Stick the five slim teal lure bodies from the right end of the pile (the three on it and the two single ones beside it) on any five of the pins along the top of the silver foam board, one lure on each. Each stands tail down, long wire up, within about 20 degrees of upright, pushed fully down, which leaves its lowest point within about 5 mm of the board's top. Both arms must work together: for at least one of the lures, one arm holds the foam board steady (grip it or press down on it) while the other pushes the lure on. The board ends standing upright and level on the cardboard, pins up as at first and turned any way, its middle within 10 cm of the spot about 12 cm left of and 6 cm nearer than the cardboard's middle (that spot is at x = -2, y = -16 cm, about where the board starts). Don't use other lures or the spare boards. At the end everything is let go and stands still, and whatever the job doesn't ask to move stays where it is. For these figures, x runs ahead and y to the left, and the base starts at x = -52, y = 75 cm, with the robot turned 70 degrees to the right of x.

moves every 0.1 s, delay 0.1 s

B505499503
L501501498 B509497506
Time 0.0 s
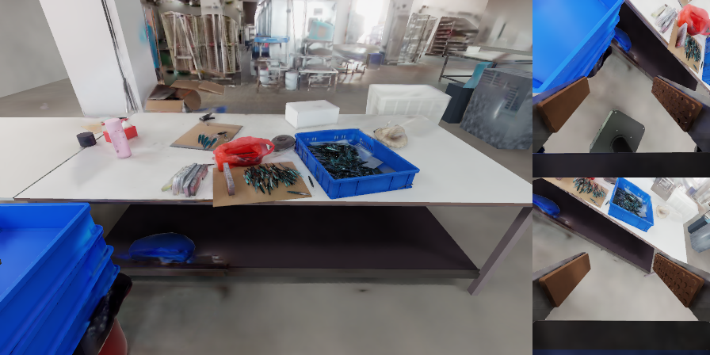C533 R627581330499564577588464531076 L379594321500582557580465549075 E500532

L501501498 B514496509
B517494510
B518494510
B518493511
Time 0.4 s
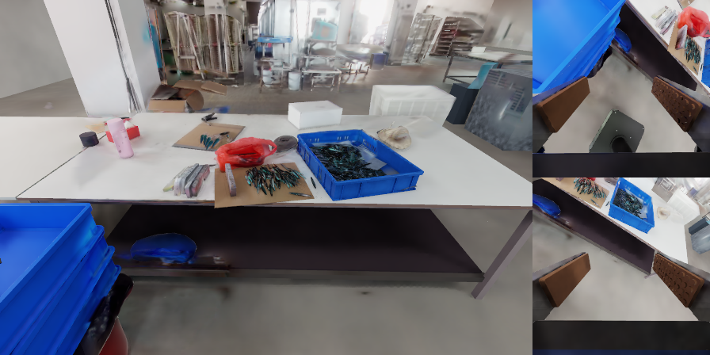C532 R625579333498564576587464533076 L377592320499582558579465551075 E500532

B518493511
B518493511
B519493511
B519494511
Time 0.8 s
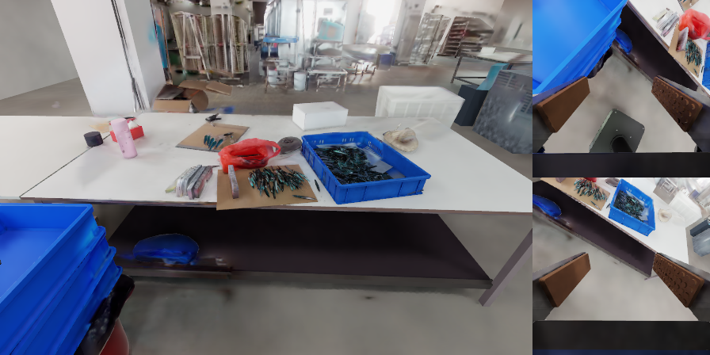C532 R624579331499564576587464532076 L376593319499582557579465550075 E500532

B519494511
B518494511
B518493511
B518493511
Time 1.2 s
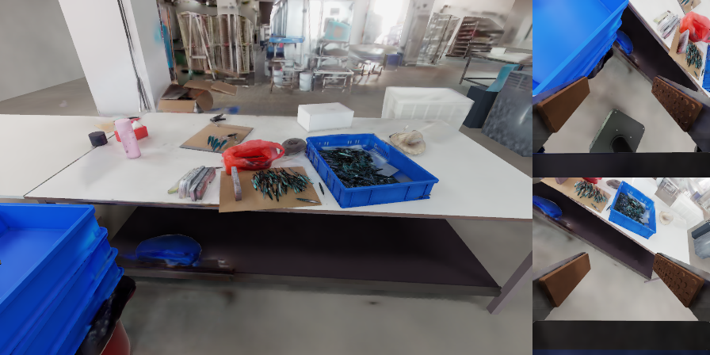C532 R624582331499564576588464532076 L376595322500582557580465550075 E500532

B518493511
B518493511
B518494511
B518494511
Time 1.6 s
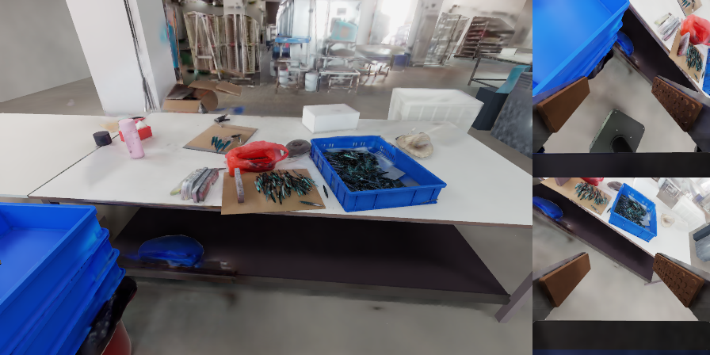C532 R624579332498564576587464532076 L376592321499582557579465550075 E500532

B519494511
B519493511
B519493511
B518493511
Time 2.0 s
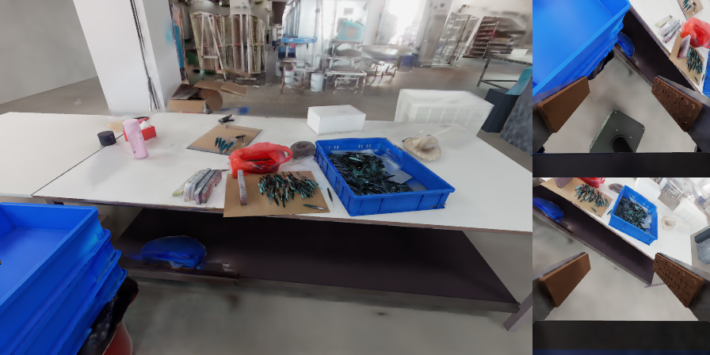C532 R621579330498564576587464532076 L373593319499582557579465550075 E500532

B518493511
B518493510
B518493511
B518493511
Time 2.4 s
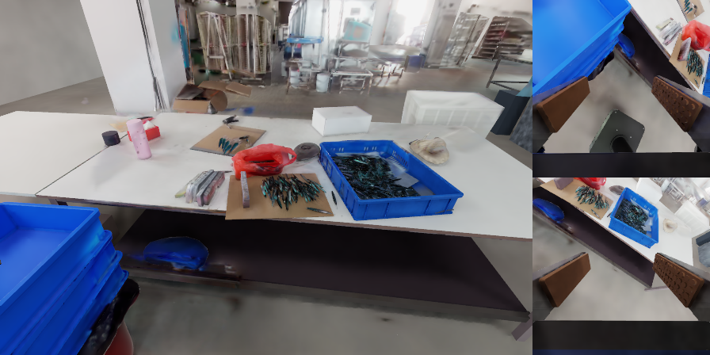C533 R626580329499564576588464532076 L378594319500582557579465550075 E500532

B518494511
B518494511
B518494511
B518493511
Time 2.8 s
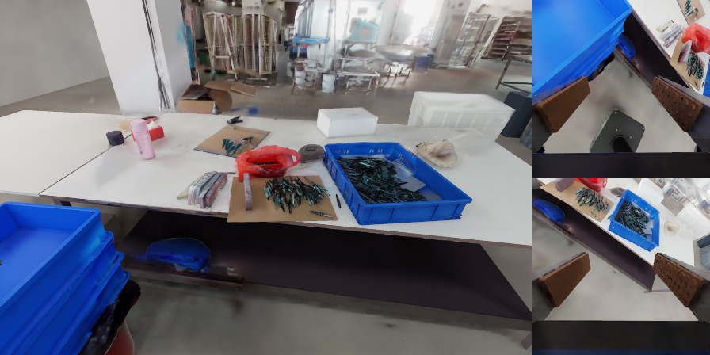C532 R626577327499564577588464531076 L377591318500582557580465550075 E500532

B519493511
B519493511
B519493511
B518493511
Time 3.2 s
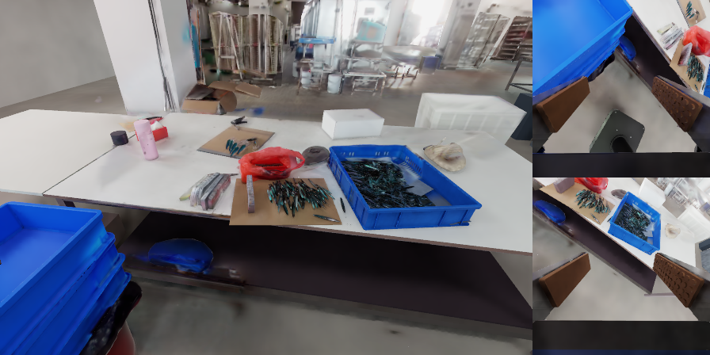C532 R631579330499564576588464532076 L383593320500582557579465550075 E500532

B518493511
B518493511
B518494511
B518494511
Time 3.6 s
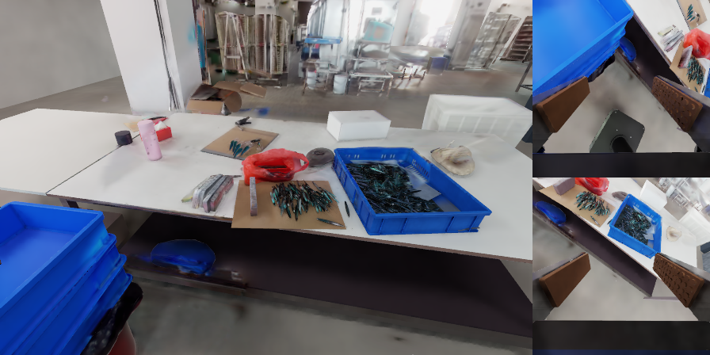C532 R627581327498564576587464533076 L379594314499582557579465551075 E500532

B518494511
B518493511
B518493511
B518493511
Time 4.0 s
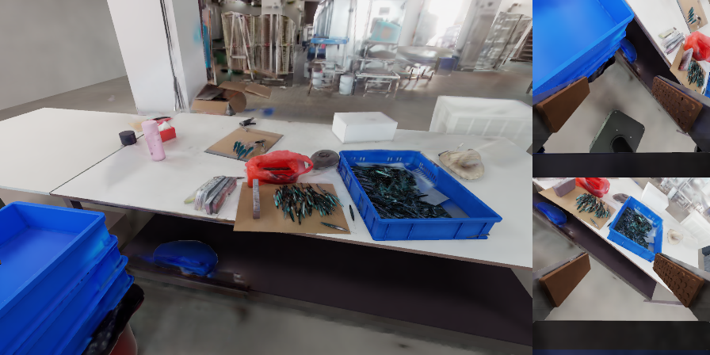C532 R624581331498564576587464532076 L376595319499582557579465551075 E500532

B518493511
B518493511
B518493511
B518493511
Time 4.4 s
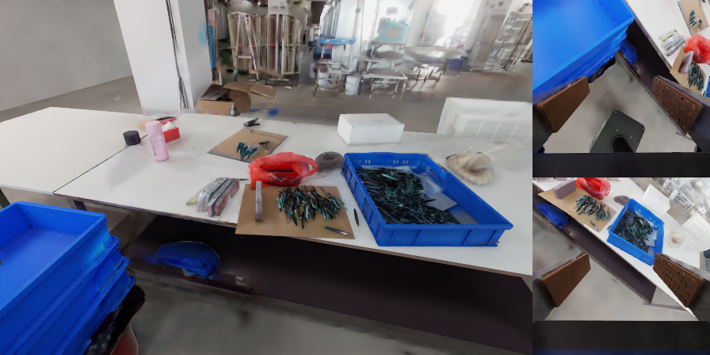C532 R623584328499564576588464532076 L375598318500582557579465550075 E500532

B518493511
B519493511
B519493511
B519493511
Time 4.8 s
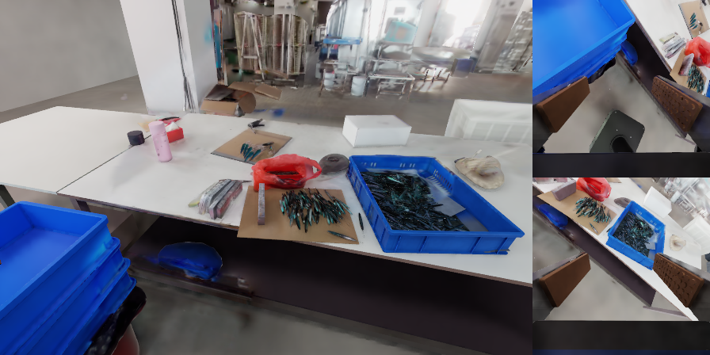C533 R627581329499564576588464532076 L379594319500582557579465550075 E500532

B518493511
B518493511
B518494511
B518494511
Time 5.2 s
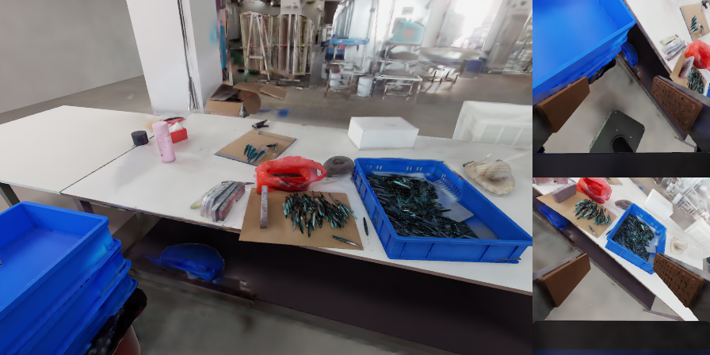C532 R625581332498564576587464532076 L377594321499582557579465550075 E500532

B518494511
B518493511
B518493511
B518493511
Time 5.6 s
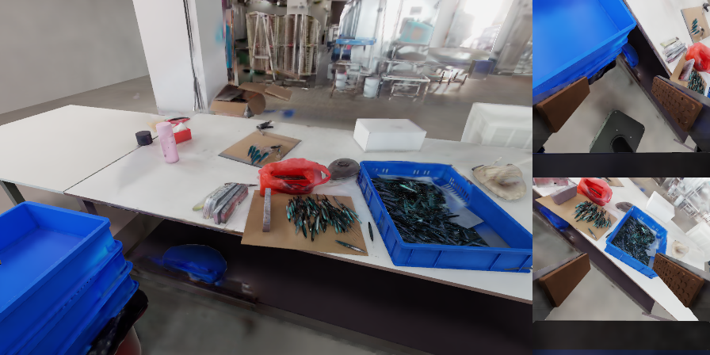C532 R622581332499564576588464532076 L374595322500582557579465550075 E500532

B518493511
B518493511
B518493510
B518493510
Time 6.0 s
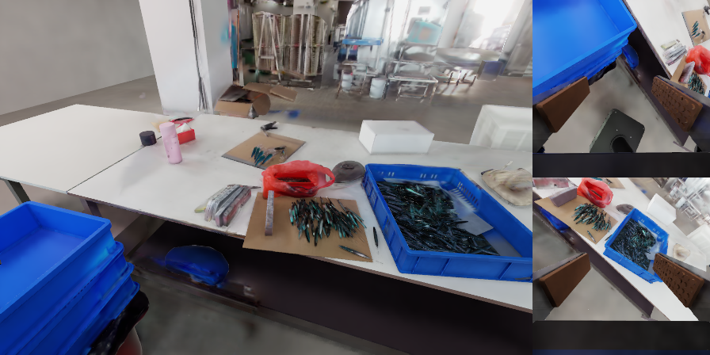C532 R624579330499564577588464531076 L376592321500582557580465550075 E500532

B518493511
B518493511
B518493511
B518493511
